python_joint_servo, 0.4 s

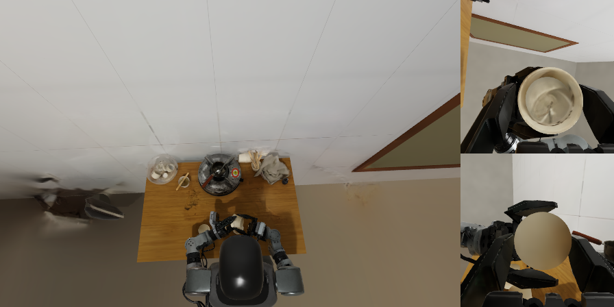R joints -12 -11 21 21 27 -42 63, 206 10 161, 31 90 30, 95 -32 -1, 50. L joints -7 10 10 8 -102 75 -16, 214 11 162, 47 -85 25, 10 33 94, 66. Camera 63 34 1166, 42 0 -91, -1 -100 -1
right.servo_j([-0.203, -0.188, 0.367, 0.363, 0.476, -0.731, 1.102])
right.gripper.move(0.050)
left.servo_j([-0.125, 0.181, 0.178, 0.143, -1.780, 1.317, -0.276])
left.gripper.move(0.066)

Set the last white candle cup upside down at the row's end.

right.servo_j([-0.083, -0.348, 0.343, 0.148, 0.478, -0.592, 1.024])
right.gripper.move(0.027)
left.servo_j([-0.132, 0.329, 0.221, 0.240, -1.709, 1.387, -0.477])
left.gripper.move(0.082)
